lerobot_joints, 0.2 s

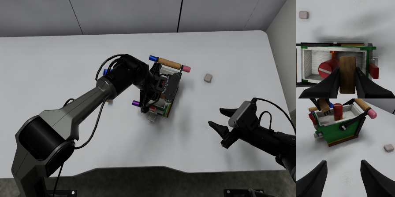R joints -17 66 -18 -99 -47 54, 247 -211 152, 58 62 -53, 73 -68 0, 50. L joints -38 115 -95 -9 56 79, 339 -25 141, 10 -31 -95, -92 34 -21, 23. Camera 9 2 853, 40 0 -92, -1 -100 -1
{"right_j1.pos": -16.8, "right_j2.pos": 66.3, "right_j3.pos": -18.4, "right_j4.pos": -99.1, "right_j5.pos": -46.5, "right_j6.pos": 54.2, "right_grip.pos": 51, "left_j1.pos": -38.5, "left_j2.pos": 115.4, "left_j3.pos": -95.0, "left_j4.pos": -9.0, "left_j5.pos": 55.9, "left_j6.pos": 78.8, "left_grip.pos": 23}

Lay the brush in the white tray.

{"right_j1.pos": -16.9, "right_j2.pos": 66.3, "right_j3.pos": -18.4, "right_j4.pos": -99.1, "right_j5.pos": -46.7, "right_j6.pos": 54.3, "right_grip.pos": 51, "left_j1.pos": -38.4, "left_j2.pos": 115.9, "left_j3.pos": -93.8, "left_j4.pos": -8.6, "left_j5.pos": 54.2, "left_j6.pos": 79.2, "left_grip.pos": 0}
